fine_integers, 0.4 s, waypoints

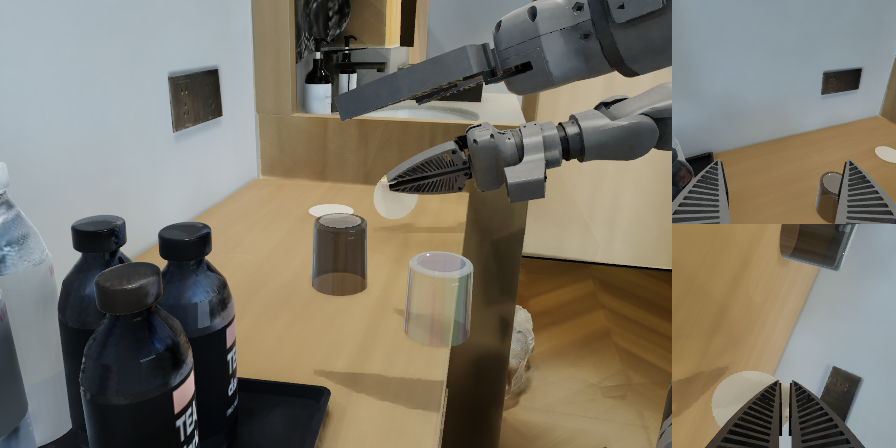R 489 -55 88, 84 48 -25, 3 43 90, 8. L 337 256 254, 93 -1 -38, -2 -100 -1, 119. Camera 93 707 316, 52 -79 -33, -83 -56 0
48873,-5526,8828,6781,18869,11732,817,33735,25631,25354,-26033,342,-17549,11918

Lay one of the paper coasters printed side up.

45146,-2423,5732,4175,18579,10392,0,33735,25631,25354,-26033,342,-17549,11918
